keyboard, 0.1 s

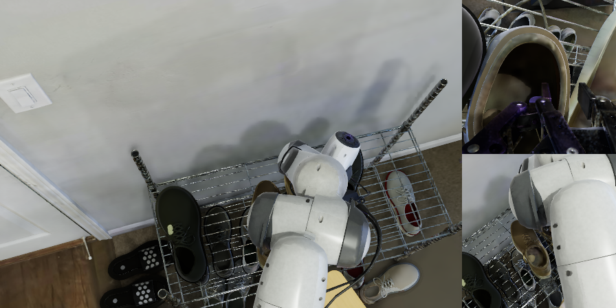R 222 1472 365, -23 91 -35, -86 -35 -36, 35. Camera 1256, 0 93 36, 100 0 0

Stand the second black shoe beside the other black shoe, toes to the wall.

> d10 r19 w10 i1 e2 l2 z4
